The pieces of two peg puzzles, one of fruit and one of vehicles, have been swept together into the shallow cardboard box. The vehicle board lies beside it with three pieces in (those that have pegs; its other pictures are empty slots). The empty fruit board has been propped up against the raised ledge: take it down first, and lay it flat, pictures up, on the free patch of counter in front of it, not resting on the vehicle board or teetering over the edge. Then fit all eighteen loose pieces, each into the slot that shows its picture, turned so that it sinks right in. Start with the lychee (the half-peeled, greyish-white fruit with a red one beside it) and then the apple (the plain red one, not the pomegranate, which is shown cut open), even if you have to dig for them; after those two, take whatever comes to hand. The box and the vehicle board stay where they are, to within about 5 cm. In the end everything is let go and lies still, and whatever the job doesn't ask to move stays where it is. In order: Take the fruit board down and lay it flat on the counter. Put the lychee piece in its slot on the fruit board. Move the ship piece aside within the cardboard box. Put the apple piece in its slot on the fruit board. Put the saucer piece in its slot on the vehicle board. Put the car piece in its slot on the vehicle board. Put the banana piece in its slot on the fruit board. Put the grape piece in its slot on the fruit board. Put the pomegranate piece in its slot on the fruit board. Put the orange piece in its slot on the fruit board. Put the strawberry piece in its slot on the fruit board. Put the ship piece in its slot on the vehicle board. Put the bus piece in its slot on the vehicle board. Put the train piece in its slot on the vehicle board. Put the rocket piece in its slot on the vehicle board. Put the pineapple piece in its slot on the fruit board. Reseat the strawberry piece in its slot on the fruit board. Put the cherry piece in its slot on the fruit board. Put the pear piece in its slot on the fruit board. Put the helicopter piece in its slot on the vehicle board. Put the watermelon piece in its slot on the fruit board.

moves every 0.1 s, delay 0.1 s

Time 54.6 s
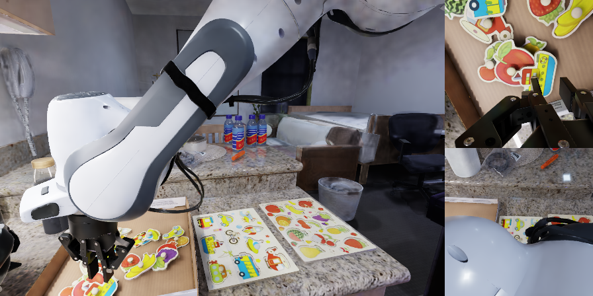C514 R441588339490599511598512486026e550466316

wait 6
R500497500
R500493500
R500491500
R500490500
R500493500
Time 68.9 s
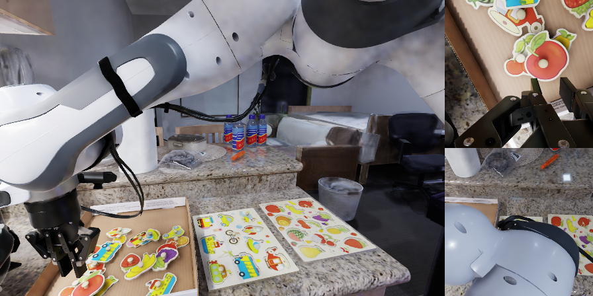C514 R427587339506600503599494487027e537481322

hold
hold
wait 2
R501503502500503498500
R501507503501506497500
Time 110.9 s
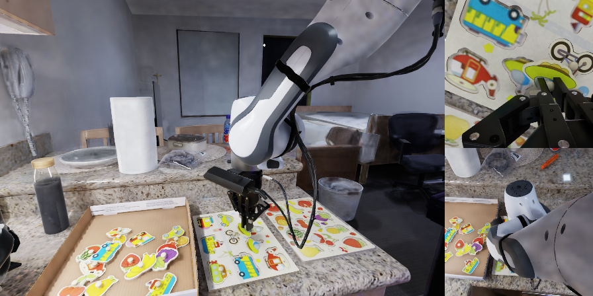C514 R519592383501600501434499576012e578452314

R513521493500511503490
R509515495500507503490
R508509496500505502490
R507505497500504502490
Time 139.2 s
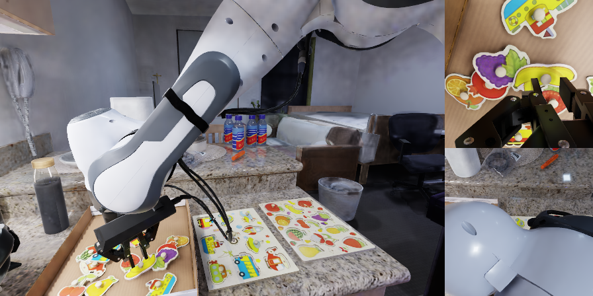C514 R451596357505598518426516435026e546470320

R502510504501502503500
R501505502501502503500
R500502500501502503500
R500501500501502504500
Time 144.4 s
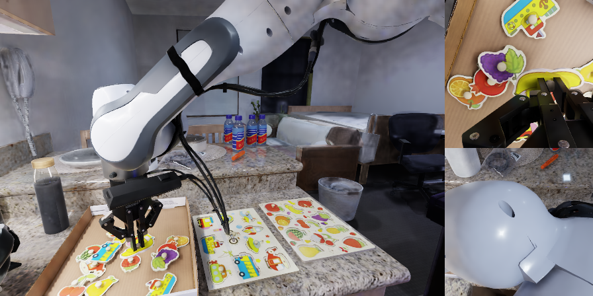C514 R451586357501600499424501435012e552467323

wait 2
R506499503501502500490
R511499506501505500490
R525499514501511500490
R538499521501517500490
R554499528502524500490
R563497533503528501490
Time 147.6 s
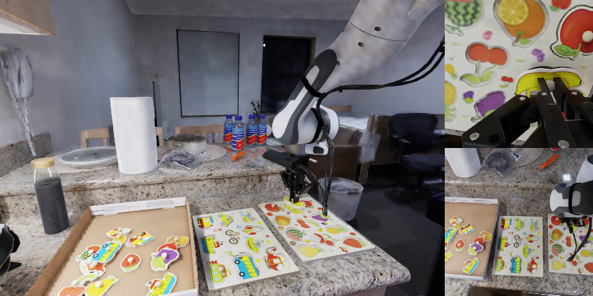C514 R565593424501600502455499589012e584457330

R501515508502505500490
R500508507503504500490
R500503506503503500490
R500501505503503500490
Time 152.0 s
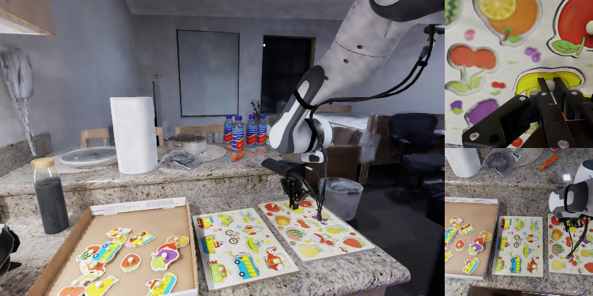C514 R566600426504600499461502592012e580461336

hold
hold
hold
hold
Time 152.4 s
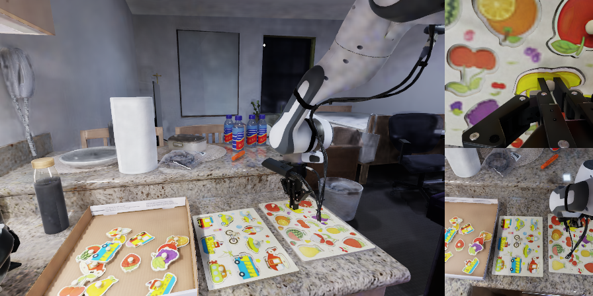C514 R566600426503600499462502592012e581461336

hold
hold
hold
hold
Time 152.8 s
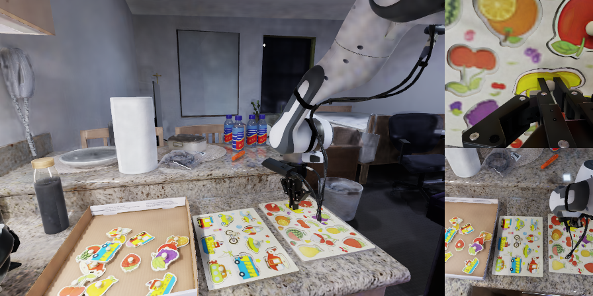C514 R565600426503600499461502592012e581461337

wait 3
R500500501500500500514
R500500501500500500514
R500500500500500500514
R500500500500500500506
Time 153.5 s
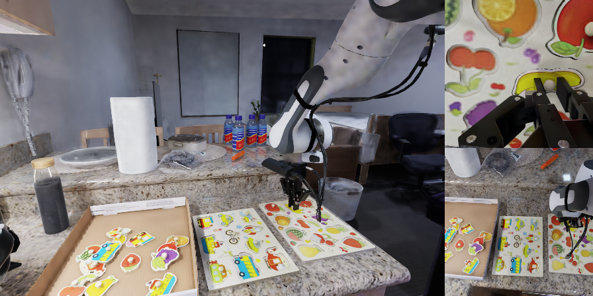C514 R565600426503600499461502592023e581461337

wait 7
R500493500
R500486500
R496474497500497500500
R494462493499495500500
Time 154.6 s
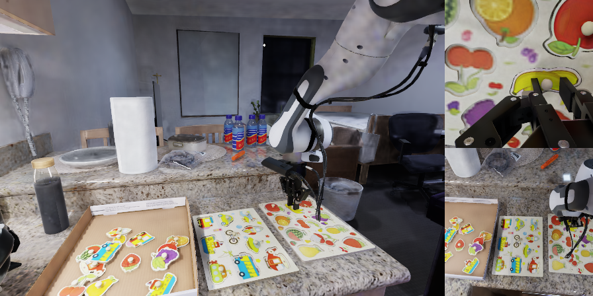C514 R565600427503600500461501592026e581461336

R482458482499484500500
R472458474499475499500
R462466465499467498500
R458475458499462497500
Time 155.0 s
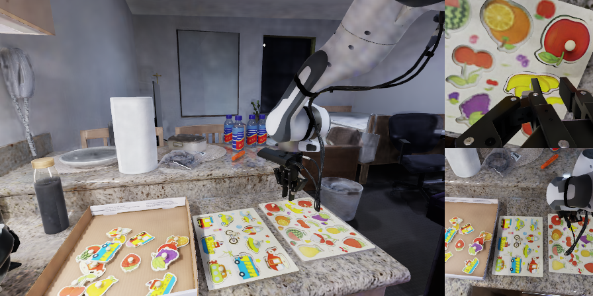C514 R558590426501600501446499584026e582458331

R458484455499460497500
R460489455500459497500
R462492456500458497500
R463494458501458497500
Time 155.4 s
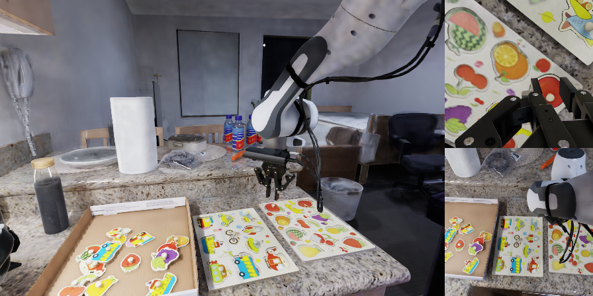C514 R541586416500600501417499556026e581455325

R462495460501458497500
R462496461502457497500
R461497463503457497500
R461498464503457497500
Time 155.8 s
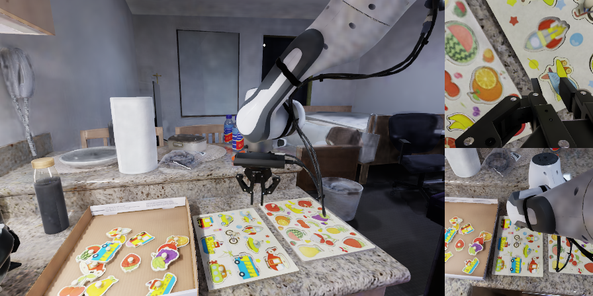C514 R526586406500600501401500516026e579455322

R461498465503458497500
R461498466504458497500
R460498467504458497500
R460499467504457497500
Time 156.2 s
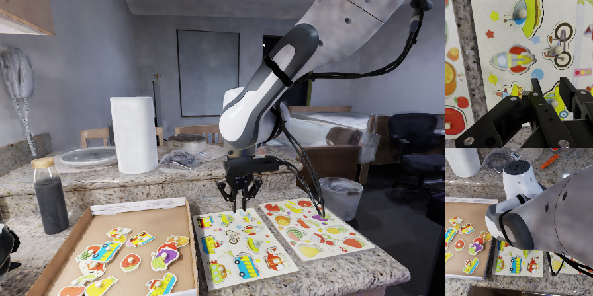C514 R511586395500600502404501473026e576454319

R459500468503457497500
R458501470503457497500
R456502473504458497500
R454503475504458496500
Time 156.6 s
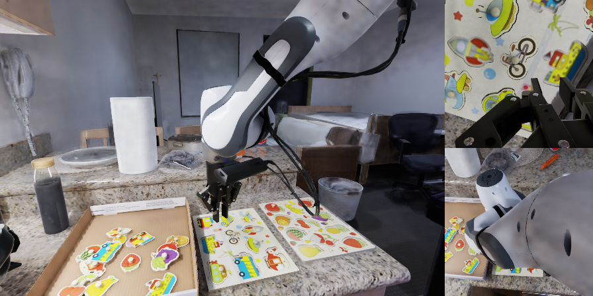C514 R497585384500600504425503434026e573455318

R453503475504458496500
R451503475503457496500
R451503475503457496500
R451503476504458496500
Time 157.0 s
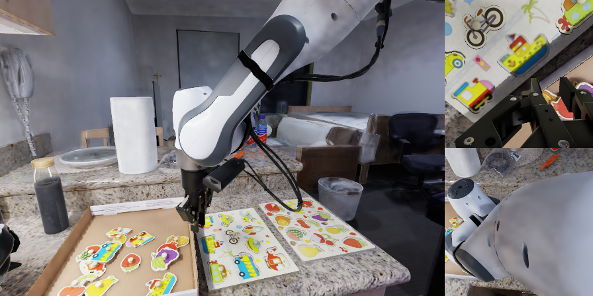C514 R483586374499600506460505409026e568457318

R455503478504460495500
R457503479504462495500
R465502483503468495500
R471502487503473495500
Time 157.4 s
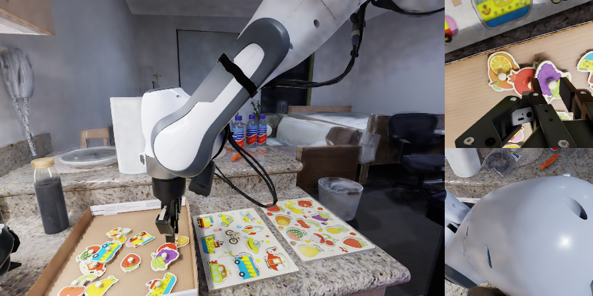C514 R468586366497600508499508400026e563459320

R480501493503480495500
R487501497503486495500
R494500500503491496500
R498499502503495496500
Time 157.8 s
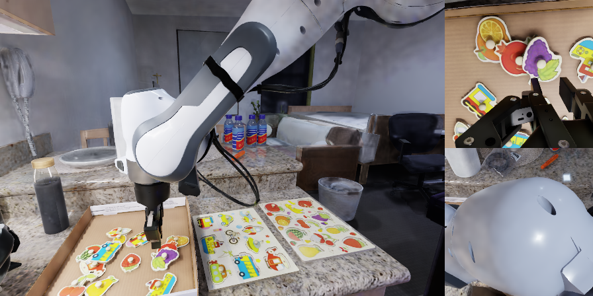C514 R461587362497600508519508402026e560462322

R501499503503497497500
R502498503503498497500
R503499502503498497500
R503499502503499497500
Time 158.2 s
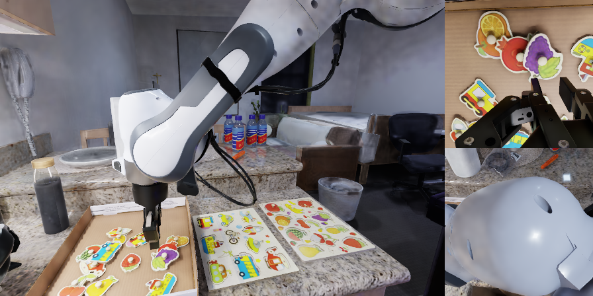C514 R460587362497600508521509403026e559462322

R502499501502499497500
hold
hold
R501500502
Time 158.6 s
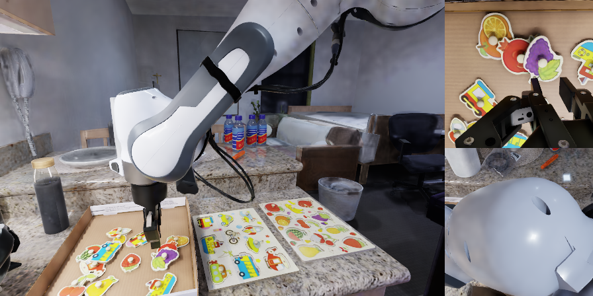C514 R461587362500600510524510403026e559462322

R501501502
hold
hold
hold
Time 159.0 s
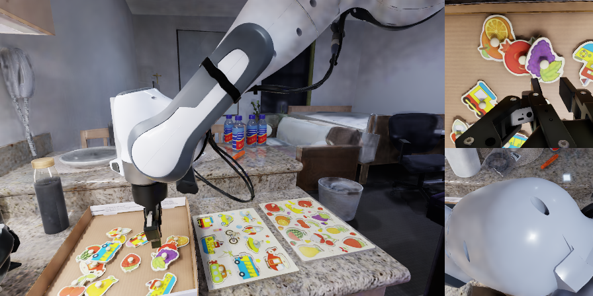C514 R461587363500599510523510403026e559462322

hold
hold
R502503500504500502500
R504507500508500503500
R507516500513500506500
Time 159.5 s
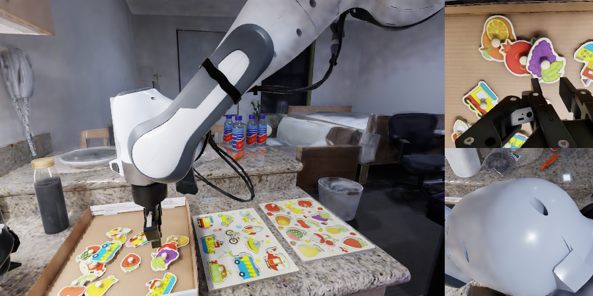C514 R461587363500599512522512403026e558462321

R511523498517499508500
R512527497513499508500
R511527497508499506500
R508520498503500505500
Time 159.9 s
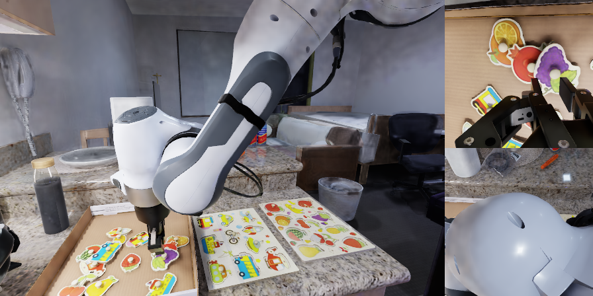C514 R463594365496596528522528407026e557463320

R504515500501500504500
R501509498499499503500
R501505496499499503500
R500502495499499503500
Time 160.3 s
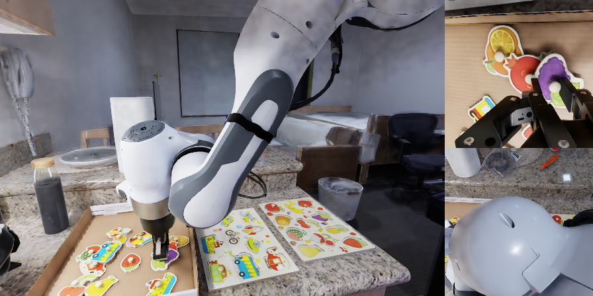C514 R464598366495595531521531407026e555464320

R500501495
R500501495
R501501495
R502501496
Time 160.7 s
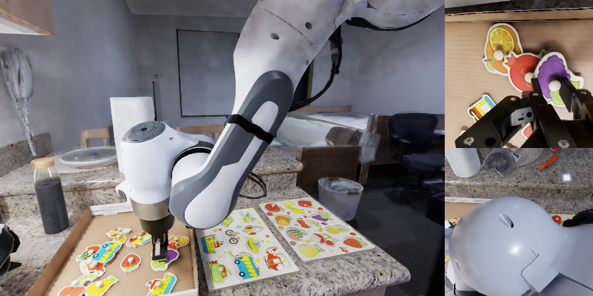C514 R463598366493595531521531407026e555464320

R503501497
R503499498
R503499498
R503499498
